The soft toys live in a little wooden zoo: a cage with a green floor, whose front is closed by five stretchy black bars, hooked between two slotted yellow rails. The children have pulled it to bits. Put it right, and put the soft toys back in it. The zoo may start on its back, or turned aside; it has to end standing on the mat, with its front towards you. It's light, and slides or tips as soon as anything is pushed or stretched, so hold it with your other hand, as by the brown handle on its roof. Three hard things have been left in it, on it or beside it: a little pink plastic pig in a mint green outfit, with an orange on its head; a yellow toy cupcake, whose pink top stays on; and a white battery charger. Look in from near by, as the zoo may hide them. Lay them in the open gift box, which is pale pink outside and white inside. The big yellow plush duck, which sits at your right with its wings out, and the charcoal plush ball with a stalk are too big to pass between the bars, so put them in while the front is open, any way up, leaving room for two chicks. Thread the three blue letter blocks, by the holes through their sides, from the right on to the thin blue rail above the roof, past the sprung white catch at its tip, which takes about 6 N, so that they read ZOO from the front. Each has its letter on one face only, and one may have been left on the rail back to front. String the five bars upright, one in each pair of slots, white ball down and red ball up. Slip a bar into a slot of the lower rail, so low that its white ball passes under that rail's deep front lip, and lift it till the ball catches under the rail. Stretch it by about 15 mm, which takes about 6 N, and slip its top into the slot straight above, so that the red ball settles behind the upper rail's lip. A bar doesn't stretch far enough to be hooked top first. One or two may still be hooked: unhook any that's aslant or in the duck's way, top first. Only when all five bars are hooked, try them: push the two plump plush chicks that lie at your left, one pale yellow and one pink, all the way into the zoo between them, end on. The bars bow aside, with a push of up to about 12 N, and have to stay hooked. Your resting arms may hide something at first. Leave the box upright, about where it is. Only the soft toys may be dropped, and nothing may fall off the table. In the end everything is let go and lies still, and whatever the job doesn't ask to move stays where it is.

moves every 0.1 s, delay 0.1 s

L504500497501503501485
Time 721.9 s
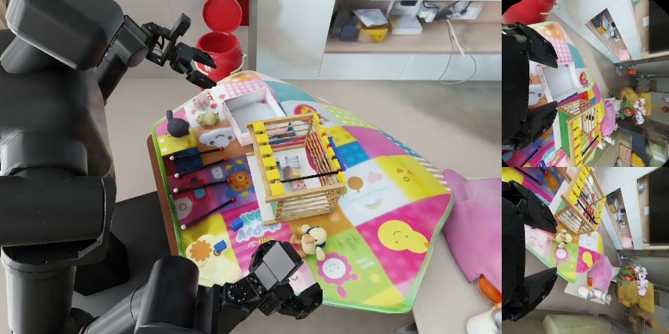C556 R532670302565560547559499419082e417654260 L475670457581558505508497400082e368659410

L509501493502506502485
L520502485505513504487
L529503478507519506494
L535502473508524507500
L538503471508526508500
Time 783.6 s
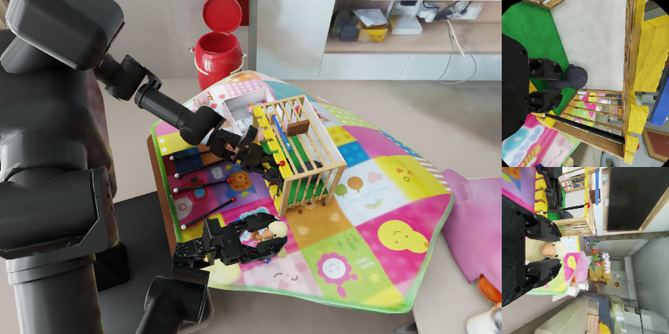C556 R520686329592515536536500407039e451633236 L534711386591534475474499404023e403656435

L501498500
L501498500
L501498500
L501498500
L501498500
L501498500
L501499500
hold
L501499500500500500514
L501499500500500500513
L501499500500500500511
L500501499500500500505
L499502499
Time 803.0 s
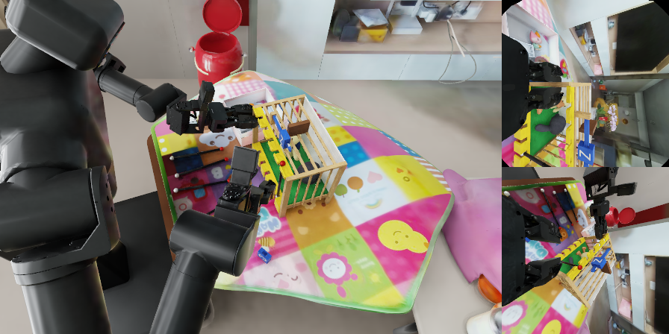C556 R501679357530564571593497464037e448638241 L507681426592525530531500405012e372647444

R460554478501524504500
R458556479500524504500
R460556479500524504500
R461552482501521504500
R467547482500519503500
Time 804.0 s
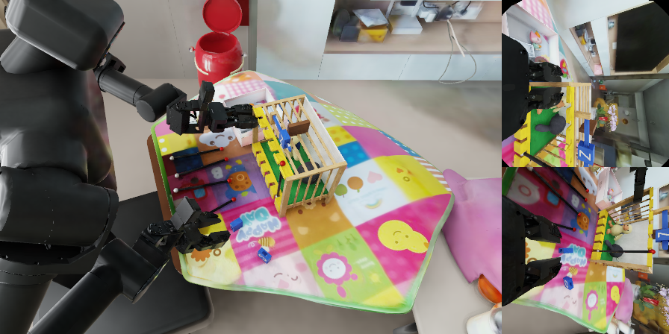C556 R479714342563564544557500418037e404637245 L507681426592525530531500405012e372647444

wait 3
R503504502
R507508504
R513515509
R517520512
R518520513
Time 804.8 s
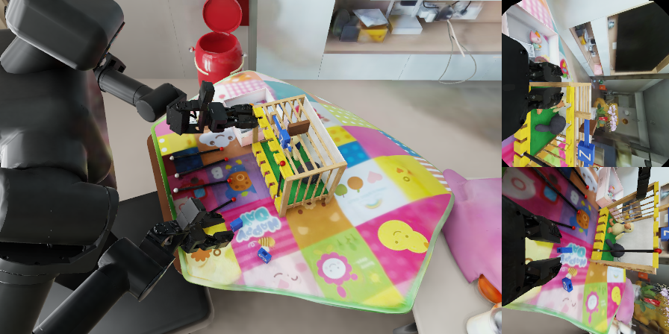C556 R484719345563564544557500418037e405641248 L507681426592525530531500405012e372647444

R518518513
R514514511
R510511508
R504506504500499500463
R501502502500499500463
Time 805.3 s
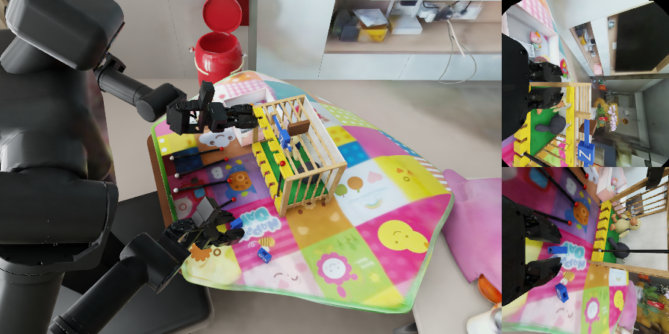C556 R490725349563564544557500418029e409648254 L507681426592525530531500405012e372647444

R500500501500499500472
R501500501500500500483
R501500501500500500483
R500500501500500500483
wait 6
R501494501
R501488500
R501472500
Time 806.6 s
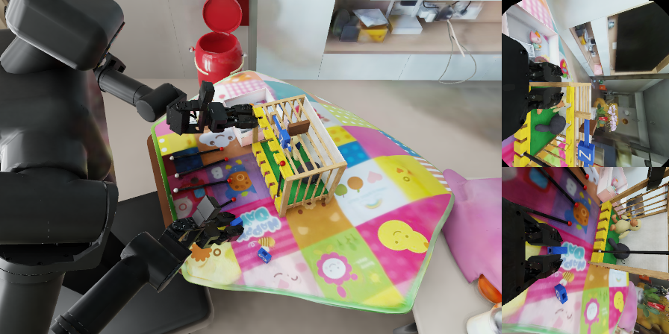C556 R490723350563564544558500418018e411647253 L507681426592525530531500405012e372647444

R501460499500498500490
R509449500501490500490
R516444498500484499490
R526441495500479497490
R528441497501475497490
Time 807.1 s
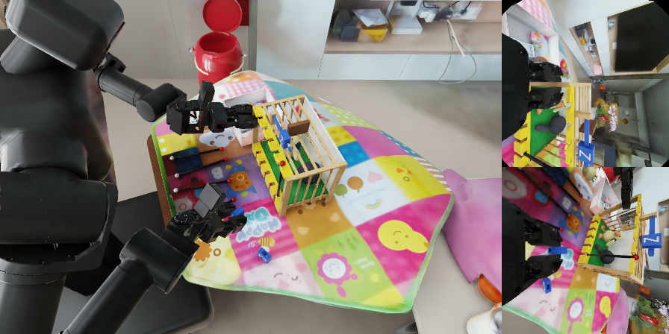C556 R492700350549565558575503433018e421642244 L507681426592525530531500405012e372647444

R533442493500474496490e554483478
R533443494500475497490e556480482
R534444495499476497490
R535446495499475496490
R531460500500481497490
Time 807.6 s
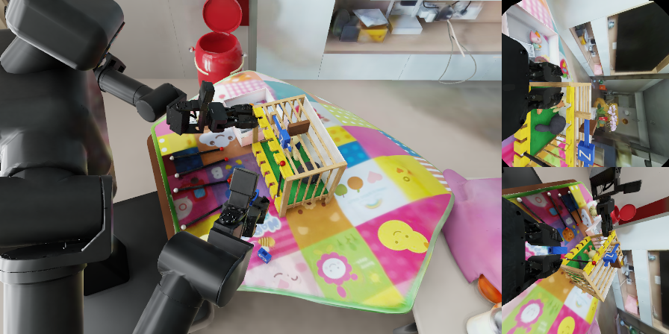C556 R504673348516565575597502477018e448631234 L507681426592525530531500405012e372647444

R526474504500487498490
R518481507500487499490
R519481507500487499490
R520485510500487499490
R522487514500487499490
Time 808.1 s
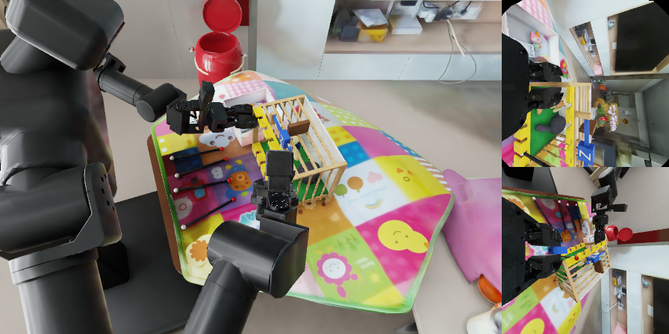C556 R515662352498564577600500502018e468622237 L507681426592525530531500405012e372647444

R521488516500487500490
R521487517500488500490
R523491522500486500490
R526494528501485500490
R518507528501490500490
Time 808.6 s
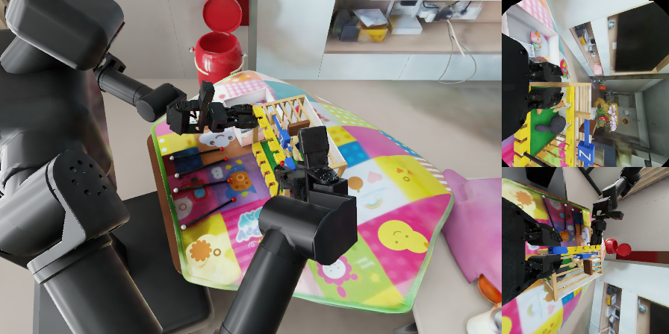C556 R525657362478564574596500528018e483624250 L507681426592525530531500405012e372647444

R510517524500496500490
R501518516
R500513511
R501507505
R500502502
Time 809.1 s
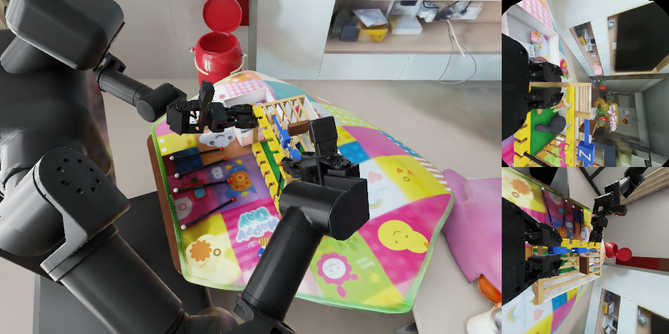C556 R527664370475564573595500532018e488628260 L507681426592525530531500405012e372647444

hold
hold
R500500503
R499501507
R497501509
R496501509
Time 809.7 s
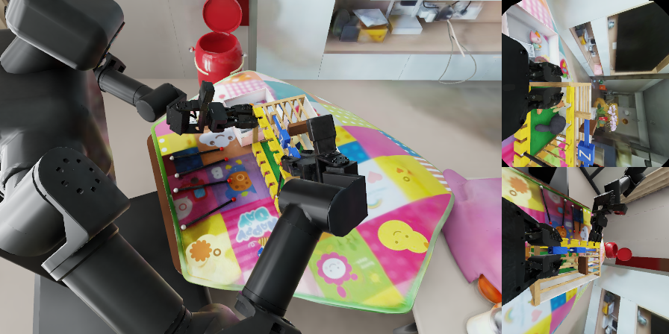C556 R527664373476564573595500532018e488629262 L507681426592525530531500405012e372647444

R497500509
R497500509
R498500505
hold
hold
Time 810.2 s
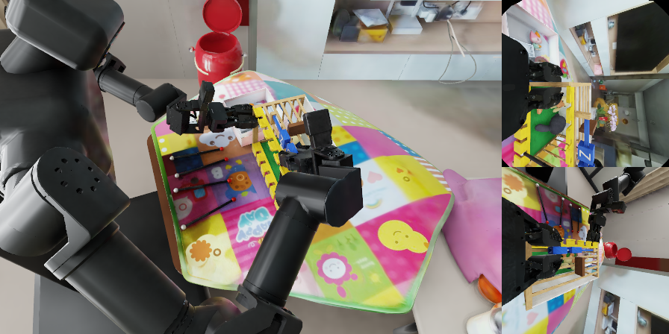C556 R526664376476564573595500532018e489629264 L507681426592525530531500405012e372647444

hold
R499500503
R498500507
R496500512
R495500514
R494500514
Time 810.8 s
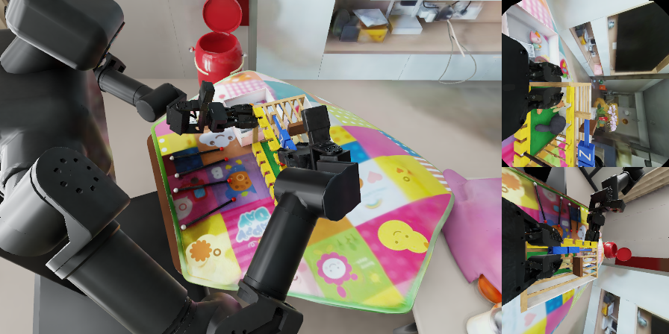C556 R525664380476564573595500532018e490630267 L507681426592525530531500405012e372647444

R495501513
R495501514
R495501514
R495501512
R496501510
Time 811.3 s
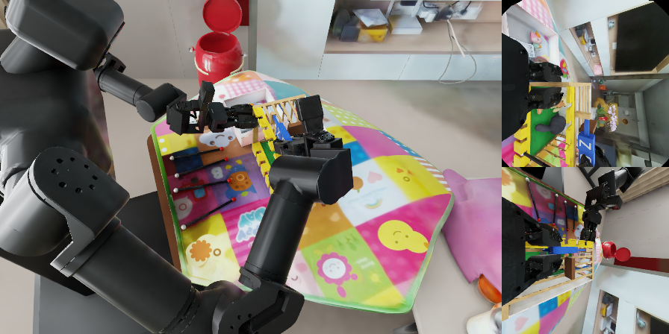C556 R522664387476564573595500532018e491631271 L507681426592525530531500405012e372647444

R498500505
hold
hold
hold
R500500500500500500514
R500500500500500500511
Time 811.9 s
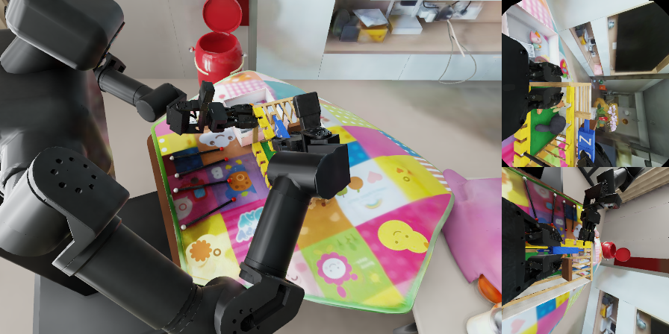C556 R522664388476564573595500532018e491632273 L507681426592525530531500405012e372647444

R500500500500500500509
hold
hold
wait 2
R502495496
R503490491
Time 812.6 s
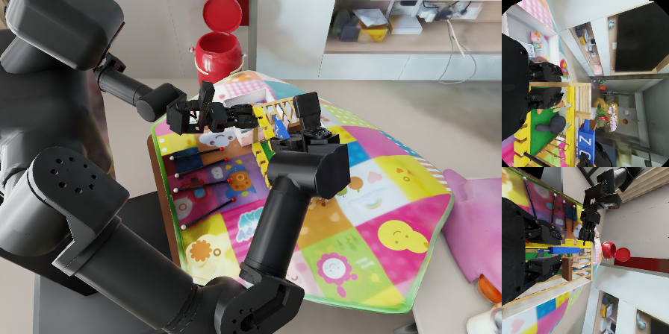C556 R522664387475564573595500532027e492630271 L507681426592525530531500405012e372647444

R506478480
R508470471499500499500
R499479458492497494510
R487492449486494490510
R477505446482491487508
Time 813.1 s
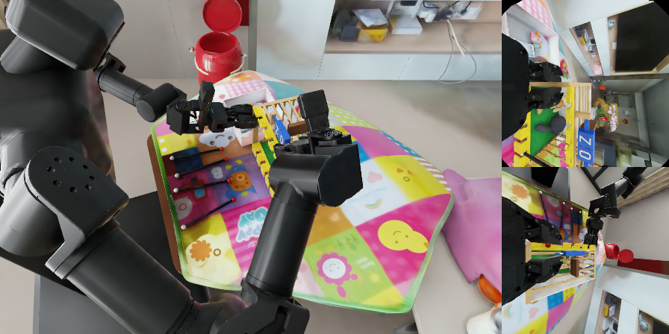C556 R522655369478573564593497535034e492622262 L507681426592525530531500405012e372647444

R473512446480490486500
R472521451479490487500
R475527456479490487500
R478538463479490487500
R481545469479490488500
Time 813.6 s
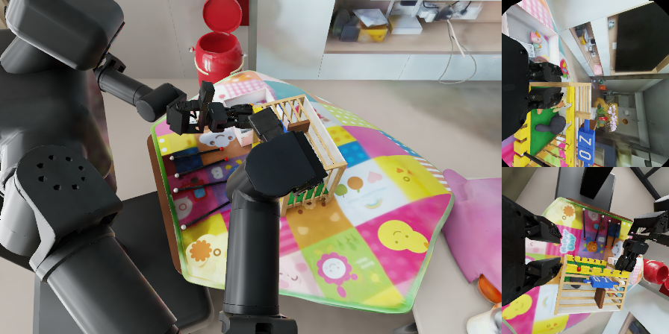C556 R512667345494595530585489552036e491612252 L507681426592525530531500405012e372647444

R481555475478490489500
R484561480478490489500
R483565481478490490500
R486566479478491489500
R488560479479492490500
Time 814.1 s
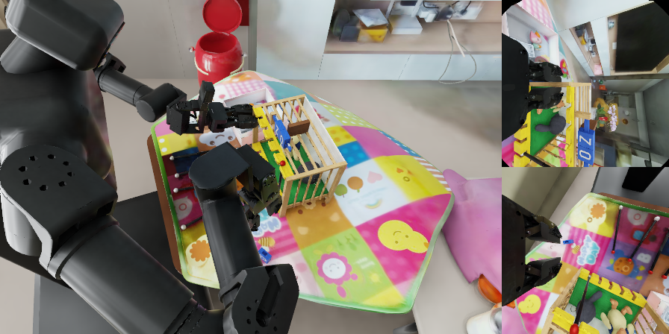C556 R507696335516598494572492568036e496616264 L507681426592525530531500405012e372647444

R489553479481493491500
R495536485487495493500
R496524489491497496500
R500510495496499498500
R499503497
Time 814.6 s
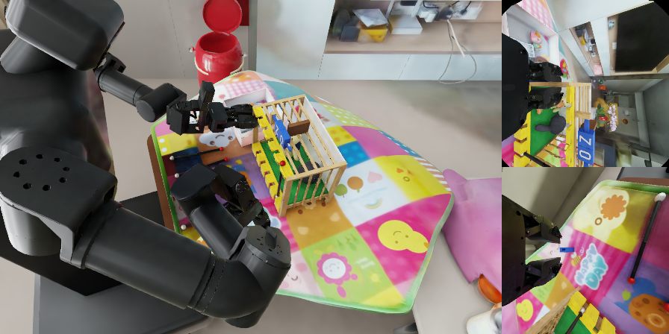C556 R504712329528593476566500575036e499622279 L507681426592525530531500405012e372647444

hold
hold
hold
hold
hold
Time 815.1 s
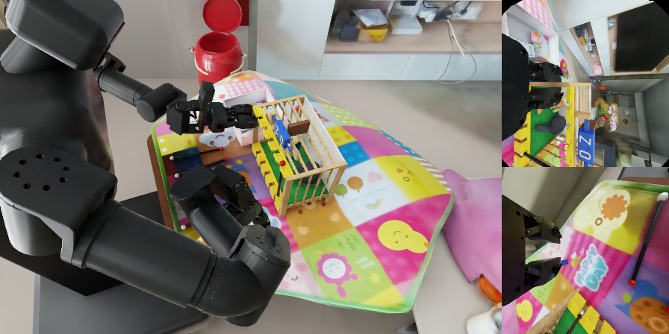C556 R504712329528593476566500575036e499622280 L507681426592525530531500405012e372647444

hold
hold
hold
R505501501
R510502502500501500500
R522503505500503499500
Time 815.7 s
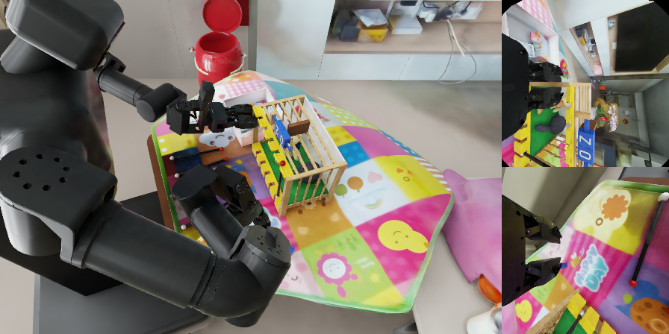C556 R506713329528593475567500575036e499622280 L507681426592525530531500405012e372647444

R530504507500504500500
R535503509500505499500
R535503508500506499500
R525503507501504500500
R517501505
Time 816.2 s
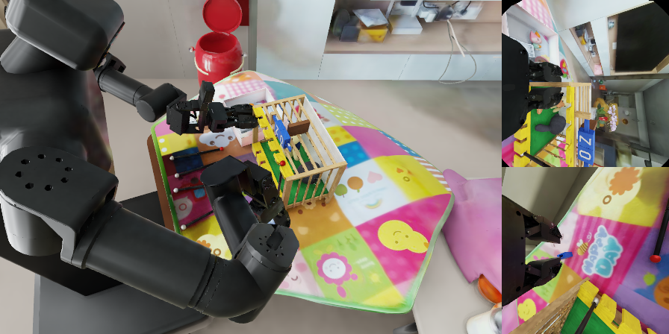C556 R521715333526593473572500569036e500622280 L507681426592525530531500405012e372647444

R507501502
R503501500
hold
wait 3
R500502500500497500500
R500503499500494500500
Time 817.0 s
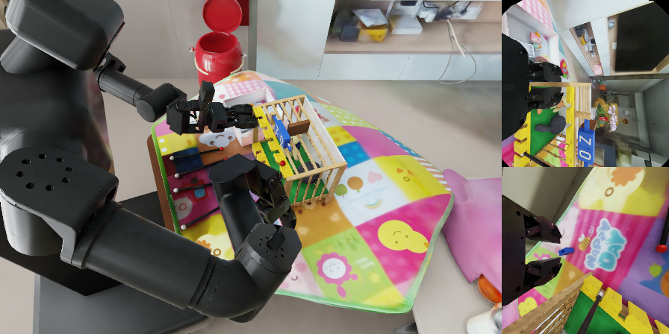C556 R523715333526593474571500570036e499622279 L507681426592525530531500405012e372647444

R501506497500488500500
R502509496500482500500
R503513494499483500500
R505516495499486500500
R507519495500492499500
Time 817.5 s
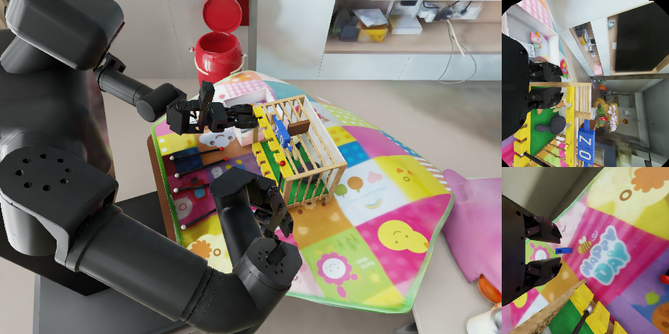C556 R524721332532593481550500586036e498621274 L507681426592525530531500405012e372647444

R509521493
R505519494
R504515496
R503508500500500500463
R501502500500500500463
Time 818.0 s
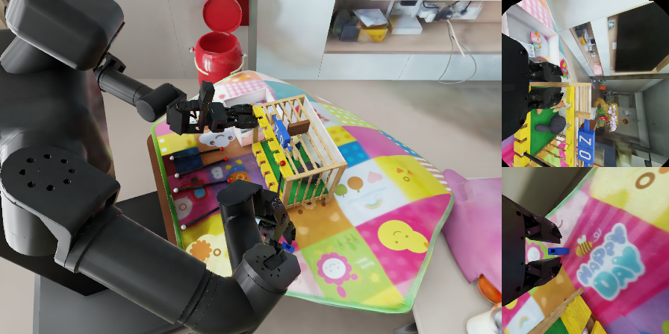C556 R527729329533593482549500587029e497623273 L507681426592525530531500405012e372647444

R500500502500500500472
R499500502500500500483
R499500501500500500483
R500500501500500500483
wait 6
R499493500
R499487500
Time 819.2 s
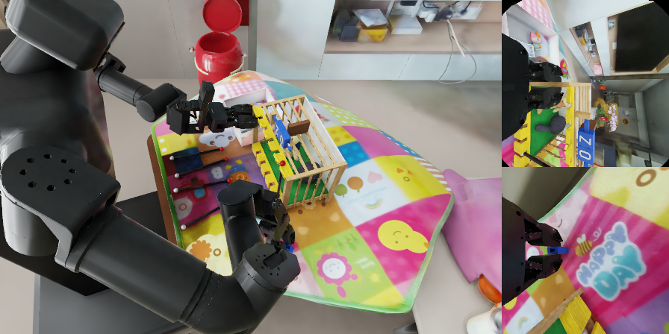C556 R527728329532593481549500587018e497622272 L507681426592525530531500405012e372647444

R502471501501500500490
R503459501
R506451503508503505490
R505450504514505510490
R510449503518508511490
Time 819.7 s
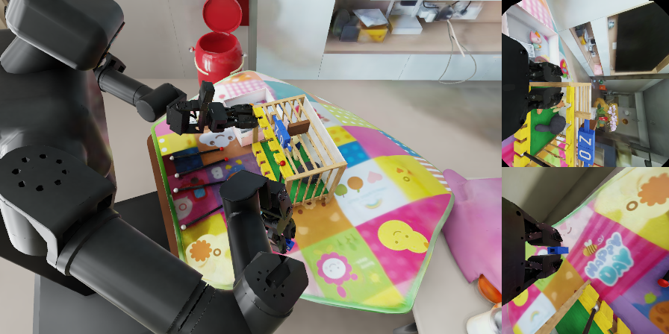C556 R526710328522597488553498585018e496613263 L507681426592525530531500405012e372647444

R509451505520509513490
R511451503521509514490
R513451503521509513490
R513452501520510513490
R512454500519510513490
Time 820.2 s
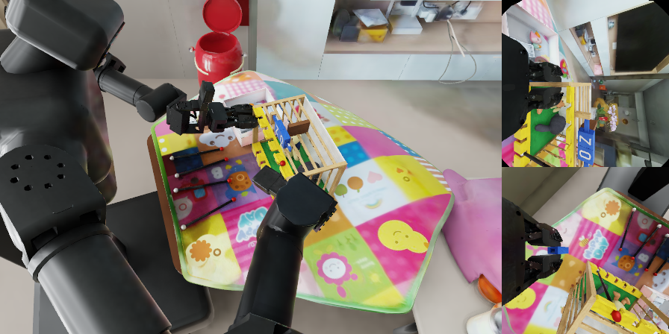C556 R528687330494597524569487571018e489602246 L507681426592525530531500405012e372647444

R512458503519510513490
R510462507519510514490
R507467513519510515490
R506471517519510515490
R504477525518510515490
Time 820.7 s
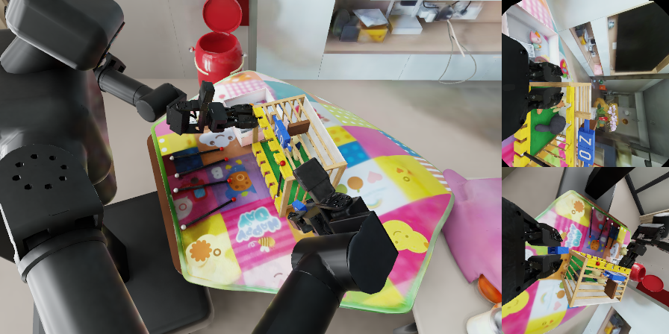C556 R530667337476577558584487553018e485600241 L507681426592525530531500405012e372647444

R503481531518510515490
R500485537519509515490
R500488538519509515490
R498493537516507513490
R498498534512506510490
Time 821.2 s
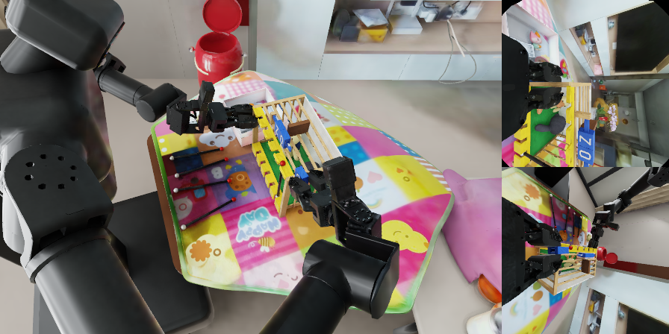C556 R530658356470545584593496535018e488607246 L507681426592525530531500405012e372647444

R496506531507504506490
R495513528503502503490
R496512521
R497510514
R500506506e499509504
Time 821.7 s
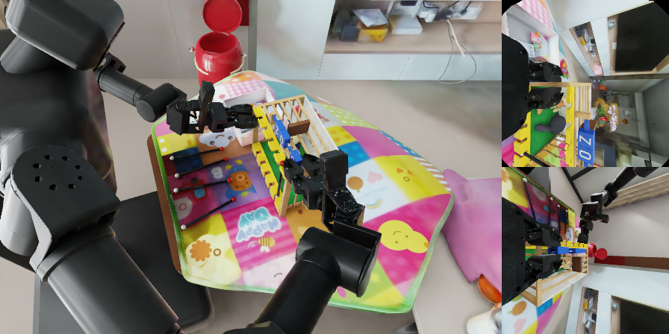C556 R528662369471537588595500531018e490614251 L507681426592525530531500405012e372647444

R500502502e498506502
hold
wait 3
R499501502
R498502504
R497503507
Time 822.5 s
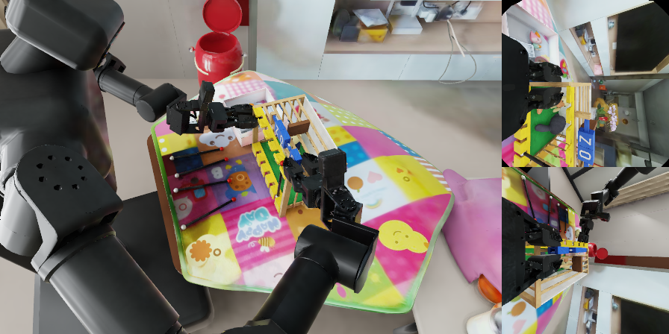C556 R528663370471537588595500531018e490616253 L507681426592525530531500405012e372647444

R497503508
R497502508
R497501508
R497500507
R497499507
